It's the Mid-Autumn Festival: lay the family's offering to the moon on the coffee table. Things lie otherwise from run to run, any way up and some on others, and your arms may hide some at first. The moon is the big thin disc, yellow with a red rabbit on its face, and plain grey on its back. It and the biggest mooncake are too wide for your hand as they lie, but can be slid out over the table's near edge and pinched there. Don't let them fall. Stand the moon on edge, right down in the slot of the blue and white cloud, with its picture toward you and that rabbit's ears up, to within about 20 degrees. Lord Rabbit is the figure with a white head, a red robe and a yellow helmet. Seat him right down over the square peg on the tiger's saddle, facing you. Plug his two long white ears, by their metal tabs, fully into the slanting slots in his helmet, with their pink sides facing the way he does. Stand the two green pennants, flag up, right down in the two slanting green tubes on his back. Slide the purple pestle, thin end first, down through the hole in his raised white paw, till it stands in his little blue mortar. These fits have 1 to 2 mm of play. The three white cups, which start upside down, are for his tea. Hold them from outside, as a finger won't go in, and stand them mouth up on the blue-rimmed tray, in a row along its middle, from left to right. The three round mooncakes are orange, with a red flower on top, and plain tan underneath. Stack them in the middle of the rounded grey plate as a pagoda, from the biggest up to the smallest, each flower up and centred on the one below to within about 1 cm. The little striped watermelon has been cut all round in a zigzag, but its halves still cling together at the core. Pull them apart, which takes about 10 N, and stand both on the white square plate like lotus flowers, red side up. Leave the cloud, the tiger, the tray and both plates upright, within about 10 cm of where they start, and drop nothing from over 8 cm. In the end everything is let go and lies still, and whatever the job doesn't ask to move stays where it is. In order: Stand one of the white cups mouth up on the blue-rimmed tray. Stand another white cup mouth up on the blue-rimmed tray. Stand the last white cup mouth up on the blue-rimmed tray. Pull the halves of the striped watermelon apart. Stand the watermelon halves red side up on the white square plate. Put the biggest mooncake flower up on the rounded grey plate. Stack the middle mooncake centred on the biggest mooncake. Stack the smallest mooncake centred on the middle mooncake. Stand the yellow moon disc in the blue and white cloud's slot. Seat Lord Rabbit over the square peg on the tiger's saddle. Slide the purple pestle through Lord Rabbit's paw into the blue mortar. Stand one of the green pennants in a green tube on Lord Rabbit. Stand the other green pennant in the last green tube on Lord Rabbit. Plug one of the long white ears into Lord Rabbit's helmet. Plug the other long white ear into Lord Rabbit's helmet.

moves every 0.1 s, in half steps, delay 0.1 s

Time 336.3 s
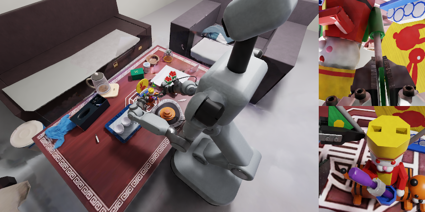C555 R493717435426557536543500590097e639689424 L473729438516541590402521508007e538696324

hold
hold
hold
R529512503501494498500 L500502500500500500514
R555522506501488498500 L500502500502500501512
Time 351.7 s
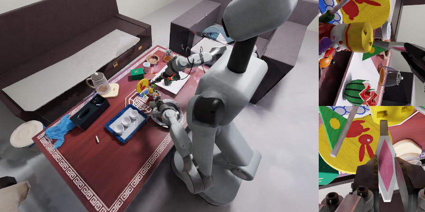C555 R487705447435574516450473418018e615658473 L491707422469534589489406532100e549679270

R500506500
R501508498
R499506497
R501506498
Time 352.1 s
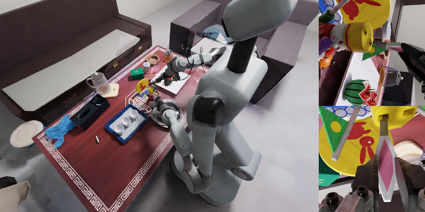C555 R487706447435574516449473418018e615659473 L491707422469534589489406532100e549679270

R501506498
R501508498
R501508498
R499510497
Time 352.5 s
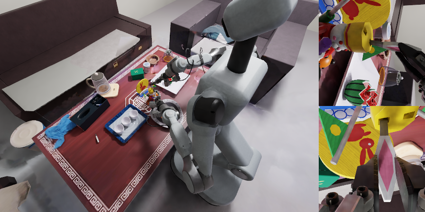C555 R487707446435574516449473418018e615659473 L491707422469534589489406532100e549679270

R499512497
R499512497
R499512497
R499512497
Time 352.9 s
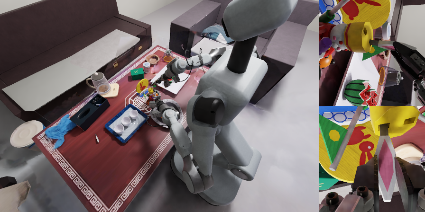C555 R486709446435574516449473418018e615660472 L491707422469534589489406532100e549679270

R501510498
R501508498
R501506498
R499506497
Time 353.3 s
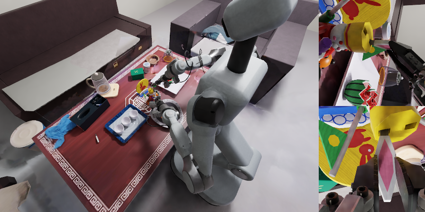C555 R486711446435574516449473418018e615660472 L491707422469534589489406532100e549679270

R498506499
R501508498
R500506500
R501506498
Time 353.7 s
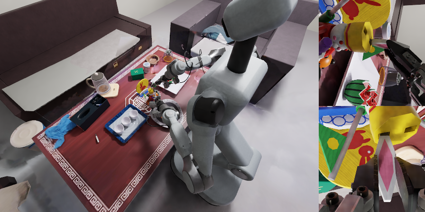C555 R486712445435574516449473418018e615660472 L491707422469534589489406532100e549679270

R500500500
hold
hold
hold
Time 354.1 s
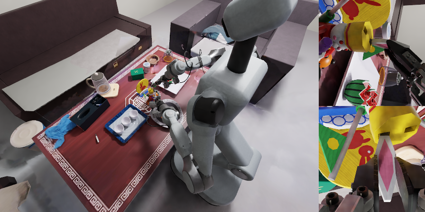C555 R486712445435574516449473418018e615660472 L491707422469534589489406532100e548678269

R500500500500500500514 L478508483494504506500
R500500500500500500509 L454516465488510511500
R507492498500500500506 L436520455485512514500
R516482496 L434520457485510516500
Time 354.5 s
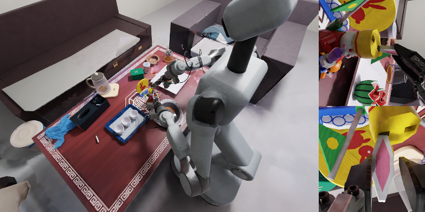C555 R486711445435574516449473418027e615660472 L485710416473538588497408538100e542676266

R516480496 L448516465488508513500
R518474495 L450514466488508511500
R523468494 L443516461486510512500e465480485
R521464494 L441516461486510512500e466480487
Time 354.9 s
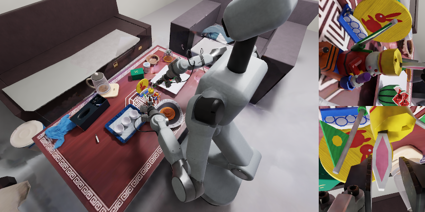C555 R490707444435575516449473418027e617659473 L475714409476544586508412547100e533671261

R523458494 L439516460486510512500
R525452495 L438516458485510514500
R525448495 L438516458487510515500
R512468495 L440518458486510512500
